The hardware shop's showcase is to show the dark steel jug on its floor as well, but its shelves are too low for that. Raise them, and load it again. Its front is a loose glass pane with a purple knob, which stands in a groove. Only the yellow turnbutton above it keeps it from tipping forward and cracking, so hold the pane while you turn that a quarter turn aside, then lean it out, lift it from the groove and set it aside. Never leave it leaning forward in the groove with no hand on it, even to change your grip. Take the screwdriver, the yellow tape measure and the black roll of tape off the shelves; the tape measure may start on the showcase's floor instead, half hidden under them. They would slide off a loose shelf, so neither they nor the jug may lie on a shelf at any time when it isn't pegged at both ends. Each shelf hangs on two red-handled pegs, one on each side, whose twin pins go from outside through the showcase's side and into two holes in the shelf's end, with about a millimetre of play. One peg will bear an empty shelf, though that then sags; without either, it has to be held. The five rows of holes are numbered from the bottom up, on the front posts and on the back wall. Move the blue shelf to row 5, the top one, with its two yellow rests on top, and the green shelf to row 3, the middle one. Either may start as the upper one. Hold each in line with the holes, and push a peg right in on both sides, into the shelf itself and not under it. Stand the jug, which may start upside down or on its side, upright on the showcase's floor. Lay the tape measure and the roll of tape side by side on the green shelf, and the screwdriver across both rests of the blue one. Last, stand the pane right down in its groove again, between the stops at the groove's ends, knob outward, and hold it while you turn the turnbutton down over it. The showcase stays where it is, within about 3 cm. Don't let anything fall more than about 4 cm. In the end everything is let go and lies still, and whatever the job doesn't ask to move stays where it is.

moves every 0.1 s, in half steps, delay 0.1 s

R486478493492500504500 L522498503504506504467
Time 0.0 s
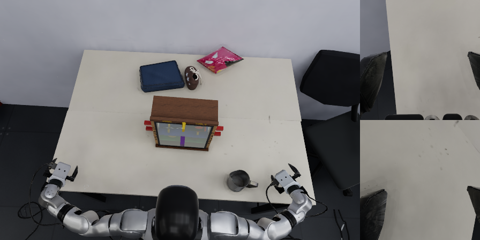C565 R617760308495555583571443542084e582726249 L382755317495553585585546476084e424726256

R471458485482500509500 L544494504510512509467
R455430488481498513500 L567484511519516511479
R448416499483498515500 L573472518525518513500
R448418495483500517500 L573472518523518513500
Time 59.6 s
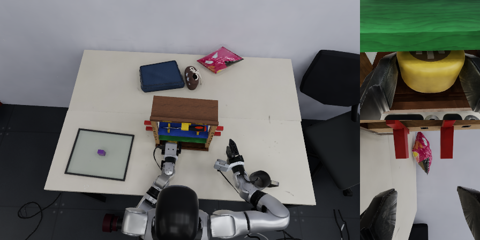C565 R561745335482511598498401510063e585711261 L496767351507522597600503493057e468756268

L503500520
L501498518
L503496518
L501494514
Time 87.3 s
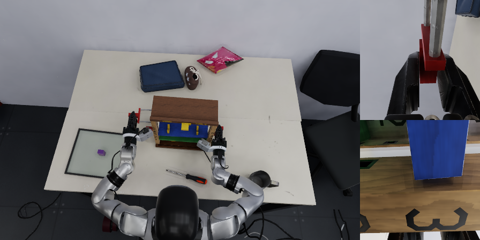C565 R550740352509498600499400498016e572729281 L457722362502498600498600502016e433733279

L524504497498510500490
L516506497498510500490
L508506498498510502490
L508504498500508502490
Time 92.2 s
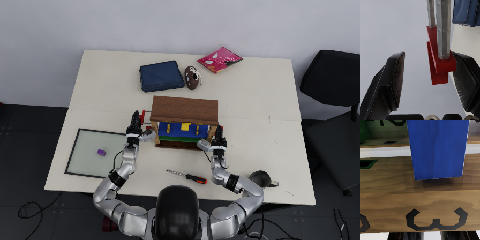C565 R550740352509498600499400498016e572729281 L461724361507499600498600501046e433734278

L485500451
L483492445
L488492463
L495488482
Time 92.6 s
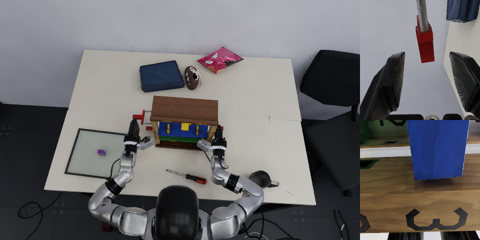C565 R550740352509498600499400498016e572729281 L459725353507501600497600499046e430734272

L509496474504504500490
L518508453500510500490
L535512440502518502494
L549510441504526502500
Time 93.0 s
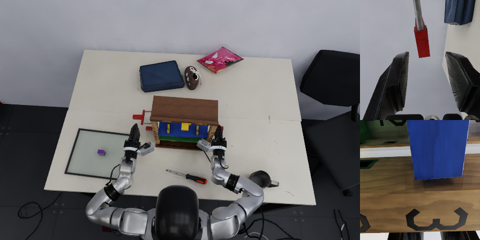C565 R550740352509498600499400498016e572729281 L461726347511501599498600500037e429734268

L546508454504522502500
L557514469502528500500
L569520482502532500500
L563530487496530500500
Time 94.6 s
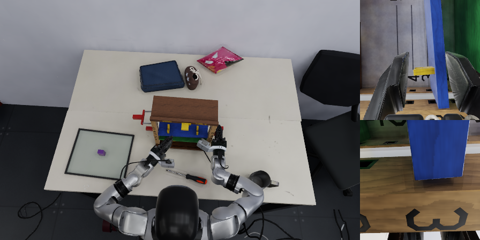C565 R550740352509498600499400498016e572729281 L497737339564498577498600505037e434739273

L518516499496508498500
L518514501496508498500
L518512501496510498500
L512512499496506498500
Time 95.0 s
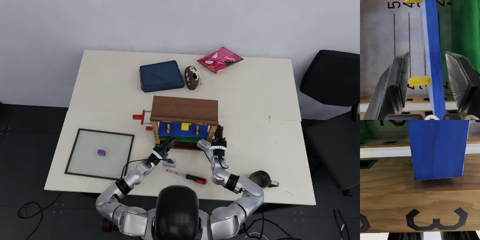C565 R550740352509498600499400498016e572729281 L500738340567498574498600505037e436739275

L506510498496504498500
L504508496
L502506496
L502504496
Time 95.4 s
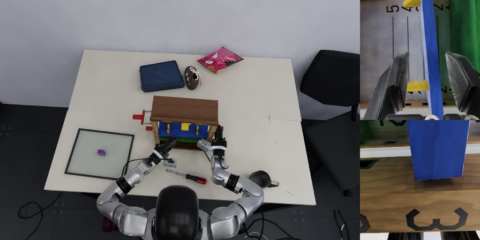C565 R550740352509498600499400498016e572729281 L501739340568498573498600505037e436740276

L502504496
L502504498
L502504498
hold
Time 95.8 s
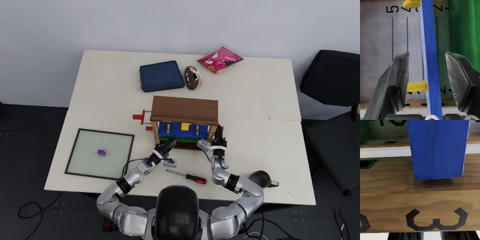C565 R550740352509498600499400498016e572729281 L502739340568498573499600504037e436740276

hold
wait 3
L508500510
L519500517
L527500527
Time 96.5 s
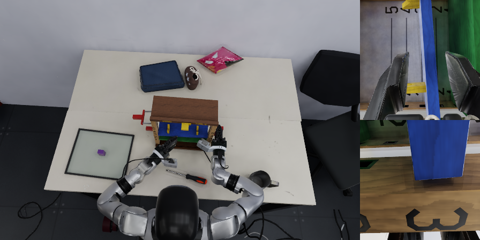C565 R550740352509498600499400498016e572729281 L503739340569498573500600503037e437740277

L527502529
L521504525
L515504521
L513502517
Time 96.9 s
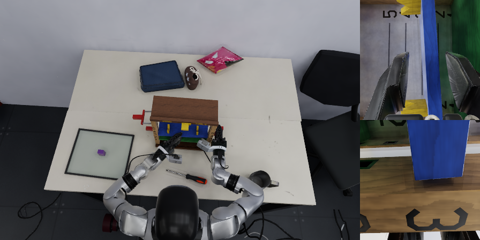C565 R550740352509498600499400498016e572729281 L507739345569498573500600502037e441741281

L513498517
L513498515
L513498513
L511498511
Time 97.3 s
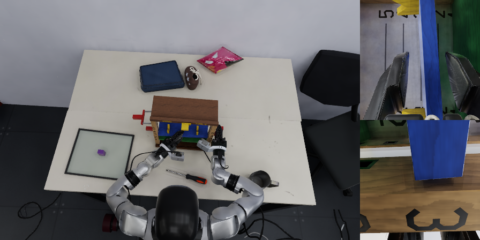C565 R550740352509498600499400498016e572729281 L509740347568498573500600502037e444741283

L508496508
L504496504
L502494502
L502494502
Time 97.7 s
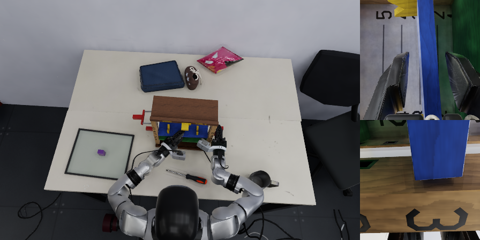C565 R550740352509498600499400498016e572729281 L510740348568499573500600502037e445742284

L502494502
L502494502
L500496502502500502463
L500496502500500502463
L500498500500500500478
L498502500498500500488
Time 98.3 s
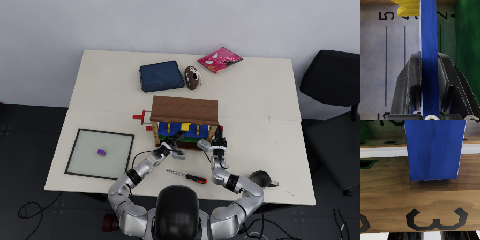C565 R550740352509498600499400498016e572729281 L511739348569498573499600503013e445741284

L498502500498500500488
L498502500498500500488
L498498498
L498494498
L498494498
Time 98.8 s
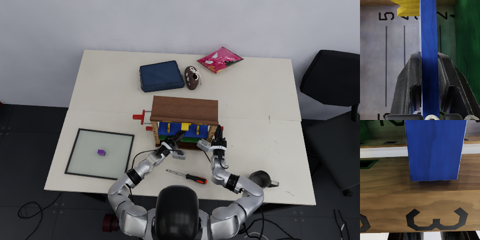C565 R550740352509498600499400498016e572729281 L511739348569499573499600503013e445741284

hold
hold
hold
R506500500500500498507
R512500499
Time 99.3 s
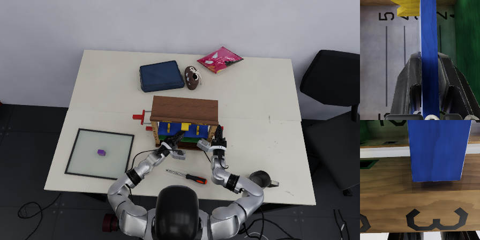C565 R550740352509498600499400498016e572729280 L511739348569500573498600502013e445741284

R518500499
R524500499
R524498499
R530498498502508498500
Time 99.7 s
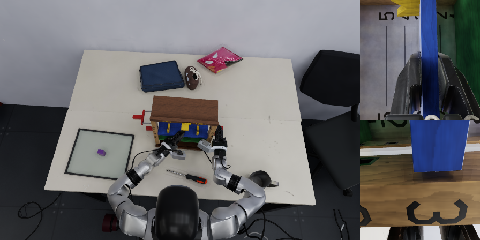C565 R550740352505498600500400498016e574728279 L511739348569499573499600502013e445741284

R534498498502508498500
R536498500502508498500
R540498500502510496500
R546498500502512494500
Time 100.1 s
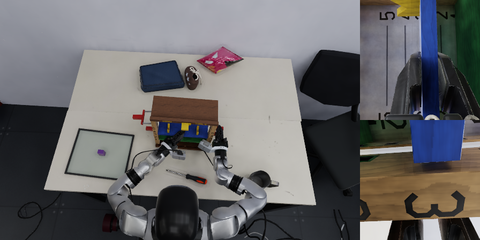C565 R551740352503498600502400498016e575728278 L511739348569499573499600502013e445741284

R544498500502512494500
R538498500500508496500
R540498500500508496500
R536498500500508496500
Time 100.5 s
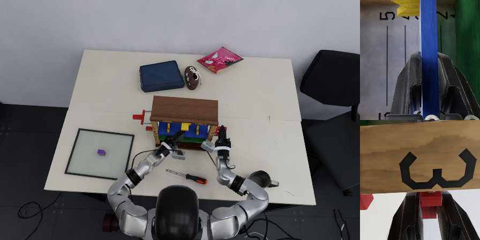C565 R554740352505498600501400497016e576727277 L511739348569499573499600502013e445741284

R534498500500508496500
R536498498500508496500
R536498498502508496500
R534498498502508498500
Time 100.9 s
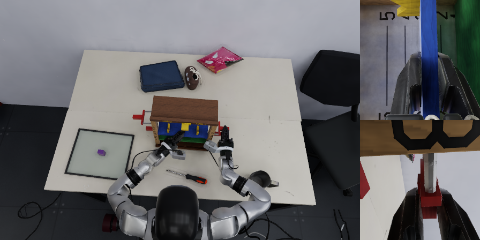C565 R556740351505498600501400498016e577726276 L511739348569499573499600502013e445741284

R540498498502510496500
R540498498500510496500
R538498500500510494500
R538498500502512494500
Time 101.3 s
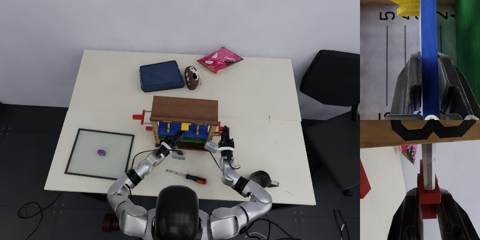C565 R556740351503498600503400498016e578725275 L511739348569499573499600502013e445741284

R538498500502514494500
R536498500502514494500
R526498501500510494500
R520498501500506496500
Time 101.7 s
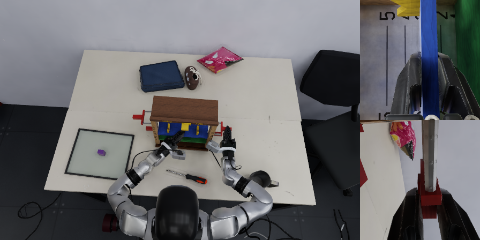C565 R559740351506497600501400497016e578725274 L511739348569499573499600502013e445741284

R512498499
R506500500
hold
hold
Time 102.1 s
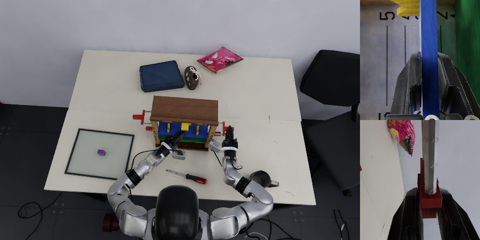C565 R561739351508497600499400497016e579724274 L511739348569499573499600502013e445741284

hold
R512500499500500500490 L500490496
R522500499 L499480490
R530500498 L500462492
R528504497 L498450498
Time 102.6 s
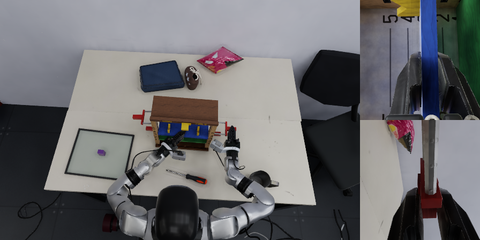C565 R564739351509497600499400497016e579724273 L511737347569499572498600502013e444741284

R516504497 L500442500
R504502500 L500438500
R496478500 L498444502
R496456498 L498450506
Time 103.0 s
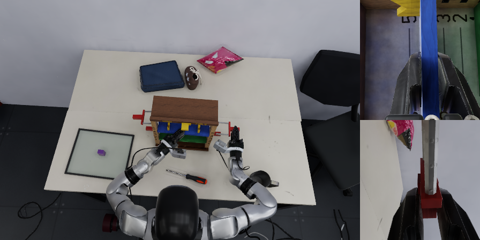C565 R568738351509497600499400497016e581721271 L511726347569499572498600502013e444738286

R490446499 L498470504
R488454499 L498486504
R490466499 L498496502
R494474498 L498496502
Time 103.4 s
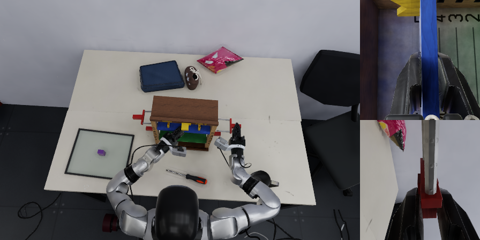C565 R567730351509496600499400496016e582718271 L511723347569499572499600502013e444737288

R494480498 L498496502
R494482498 L498496502
R494484498
R496484500
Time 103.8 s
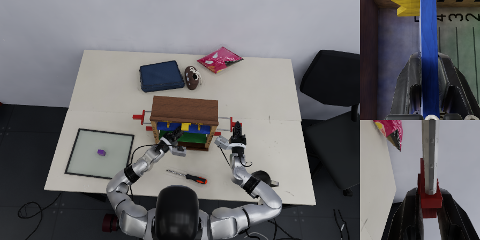C565 R567726350509497600499400497016e582716271 L511723347569499572499600502013e444737288

R496484500
R496488500
R496494500
R496500500
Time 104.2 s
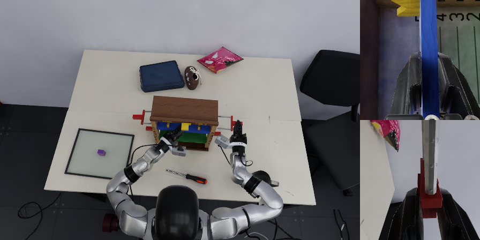C565 R566724351509497600499400497016e583714271 L511723347569499572499600502013e444737288

hold
hold
hold
hold
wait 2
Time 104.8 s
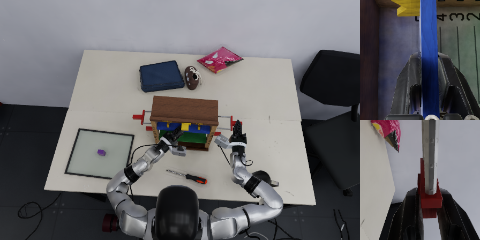C565 R566724351509497600499400497016e583714271 L511723347569499572499600502013e444737288

hold
R494500500 L500500502
R490500501500498500490 L502500504
R488502501
R486504499
R484502501 L502504500
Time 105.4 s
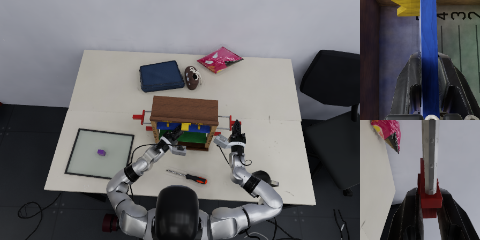C565 R565724351508497600500400497016e582715272 L511722348569499573499600503013e444737288

R482500501 L502504500
R482502501
R482502501
R484500501
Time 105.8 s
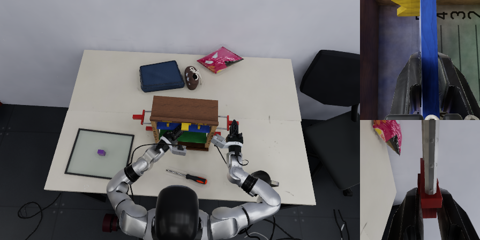C565 R562724351508498600500400498016e581716274 L511722348569499573499600502013e444737288

R484500501500500498507
R484500501
R484500501
R484500501
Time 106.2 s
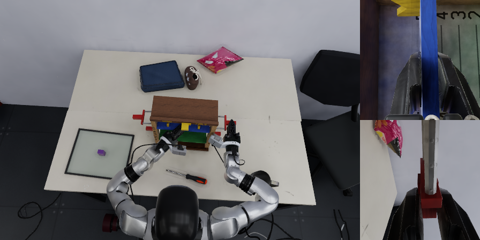C565 R560724351508498600500400498016e580716276 L511722348569499573499600502013e444737288

R484500499
R484500499
R484498501
R482500501
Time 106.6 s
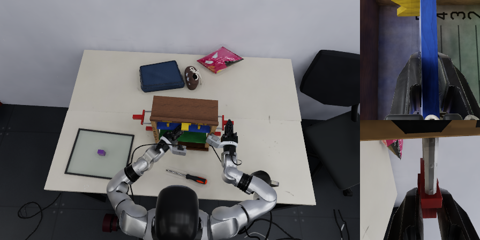C565 R557724351509498600500400498016e579717277 L511723348569499573499600502013e444737288

R484500501
R484500501
R482500501
R484500501
